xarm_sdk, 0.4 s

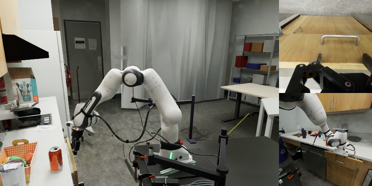R 629 -137 148, 23 7 -97, -31 95 -1, 88. Camera 365 1100 856, -15 -96 -24, -99 15 0
arm.set_servo_cartesian([629.2, -136.7, 148.3, -179.5, 13.8, -161.8])
arm.set_gripper_position(849)

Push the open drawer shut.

arm.set_servo_cartesian([684.4, -119.2, 132.4, -180.3, 14.5, -162.5])
arm.set_gripper_position(850)
